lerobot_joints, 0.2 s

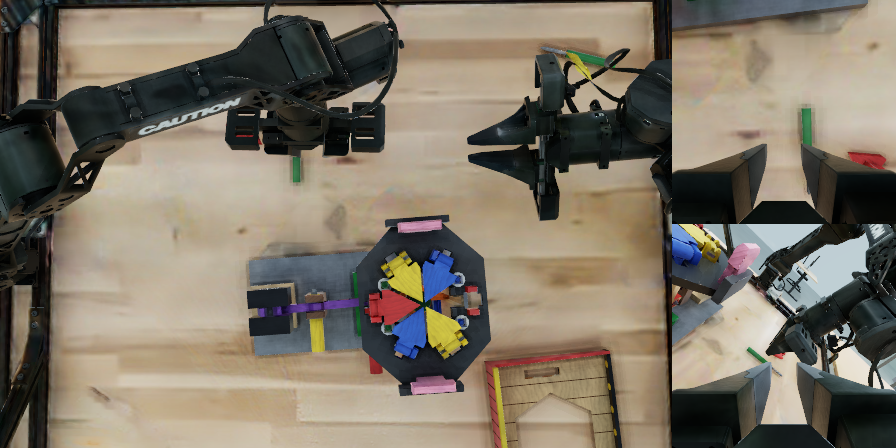R joints -43 79 15 50 -46 129, 124 -142 163, -6 99 -16, 74 15 65, 19. L joints 24 132 110 -72 12 -63, 140 53 64, -23 -2 -97, 3 100 -3, 29. Camera 3 -4 870, 5 3 -100, 0 -100 -3
{"right_j1.pos": -43.1, "right_j2.pos": 78.5, "right_j3.pos": 15.4, "right_j4.pos": 50.3, "right_j5.pos": -46.0, "right_j6.pos": 129.0, "right_grip.pos": 24, "left_j1.pos": 24.2, "left_j2.pos": 132.3, "left_j3.pos": 109.9, "left_j4.pos": -72.5, "left_j5.pos": 12.1, "left_j6.pos": -63.4, "left_grip.pos": 37}

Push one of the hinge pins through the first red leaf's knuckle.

{"right_j1.pos": -43.1, "right_j2.pos": 78.5, "right_j3.pos": 15.4, "right_j4.pos": 50.3, "right_j5.pos": -46.0, "right_j6.pos": 129.0, "right_grip.pos": 24, "left_j1.pos": 24.6, "left_j2.pos": 132.8, "left_j3.pos": 109.6, "left_j4.pos": -72.4, "left_j5.pos": 12.5, "left_j6.pos": -63.9, "left_grip.pos": 35}
